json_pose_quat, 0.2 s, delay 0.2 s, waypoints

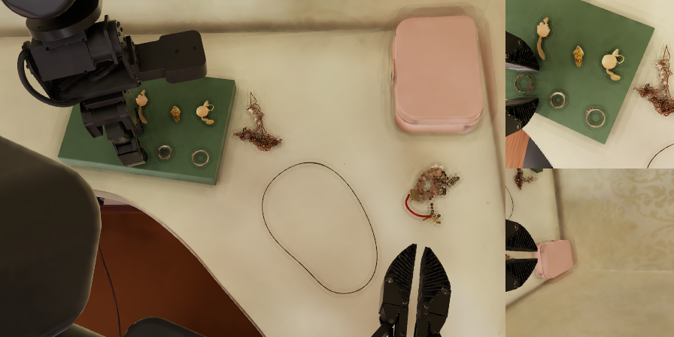R 257 -220 200, 95 16 -28, 16 -99 -3, 8. L 326 176 43, 0 0 -100, -82 -57 0, 32. Camera 68 -185 870, 31 22 -93, 38 -92 -9
{"right": {"position": [0.257, -0.220, 0.200], "rotation": [0.057, -0.798, -0.056, -0.597], "gripper": 0.008}, "left": {"position": [0.326, 0.176, 0.043], "rotation": [0.002, 0.885, -0.466, -0.001], "gripper": 0.032}}

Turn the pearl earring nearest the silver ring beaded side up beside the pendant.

{"right": {"position": [0.258, -0.220, 0.199], "gripper": 0.007}, "left": {"position": [0.325, 0.176, 0.047], "rotation": [0.002, 0.885, -0.465, -0.001], "gripper": 0.034}}
